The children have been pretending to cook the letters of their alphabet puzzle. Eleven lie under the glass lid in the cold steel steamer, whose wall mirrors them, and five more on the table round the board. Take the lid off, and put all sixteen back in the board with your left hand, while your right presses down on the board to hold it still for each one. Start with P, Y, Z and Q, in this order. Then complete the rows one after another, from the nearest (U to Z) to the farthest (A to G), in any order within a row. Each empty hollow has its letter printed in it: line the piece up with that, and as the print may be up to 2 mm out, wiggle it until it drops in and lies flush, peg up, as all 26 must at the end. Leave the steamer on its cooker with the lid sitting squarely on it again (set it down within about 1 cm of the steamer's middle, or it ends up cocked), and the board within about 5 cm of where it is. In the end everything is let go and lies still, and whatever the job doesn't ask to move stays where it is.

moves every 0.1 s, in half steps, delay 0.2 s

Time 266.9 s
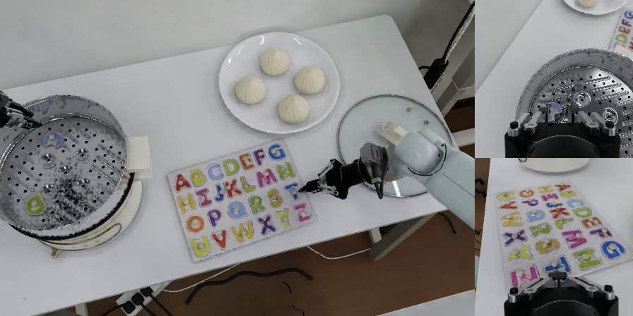C565 R533765348428569497496499600000e625671279 L395706362528593525567500426025e403600265

R503506497 L498574499499508498500
R503506497 L496538505
R503506497 L499524504
R503506497 L501508504
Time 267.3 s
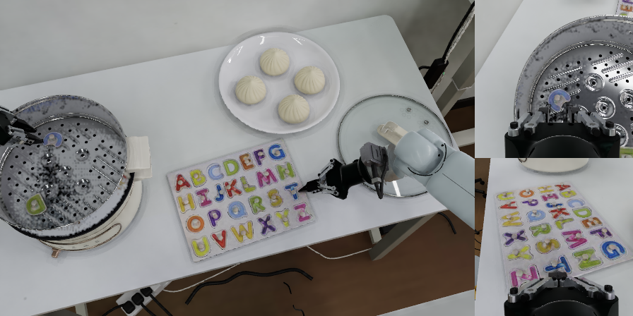C565 R533765348428569497496499600000e625671279 L391723362531592523560500420025e403615270

R503506497 L503502505
R503506497 L503496505
R503506497 L503496505
R503506497 L503496505
